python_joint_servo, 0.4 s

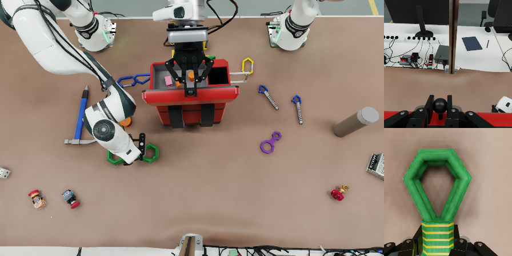R joints 7 46 18 -93 -19 135 -60, 628 -262 16, -1 1 -100, 100 6 -1, 45. L joints -17 18 -45 -89 65 116 -85, 555 14 472, 77 4 -64, 6 -100 1, 23. Camera 863 31 1039, -33 -2 -94, -1 100 -2
right.servo_j([0.115, 0.794, 0.320, -1.626, -0.331, 2.364, -1.040])
right.gripper.move(0.045)
left.servo_j([-0.298, 0.308, -0.791, -1.547, 1.127, 2.021, -1.477])
left.gripper.move(0.023)

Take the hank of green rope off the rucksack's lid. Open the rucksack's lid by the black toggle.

right.servo_j([0.116, 0.787, 0.315, -1.637, -0.332, 2.370, -1.037])
right.gripper.move(0.005)
left.servo_j([-0.304, 0.338, -0.791, -1.518, 1.134, 2.003, -1.454])
left.gripper.move(0.000)
